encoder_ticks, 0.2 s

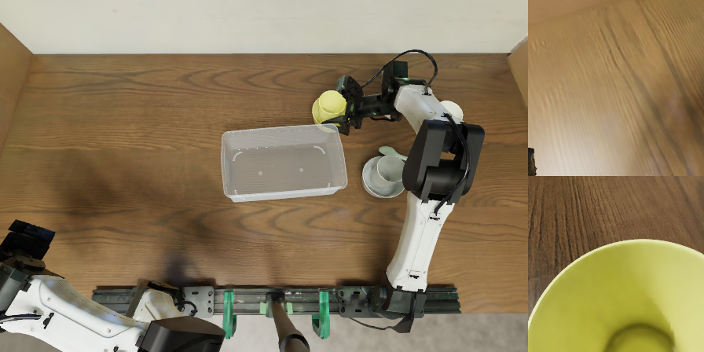R joints -6 141 109 -46 -57 -72, 513 -161 60, 19 83 -53, 96 -28 -9, 92. L joints 69 55 45 -35 0 1, 100 523 201, 23 66 -71, 94 -34 -1, 92. Camera 63 32 788, 32 0 -95, 0 -100 0
1985,3651,3284,1530,1400,1234,92,2834,2669,2564,1645,2051,2054,92

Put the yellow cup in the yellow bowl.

1965,3622,3335,1460,1389,1200,93,2834,2669,2564,1645,2051,2054,93
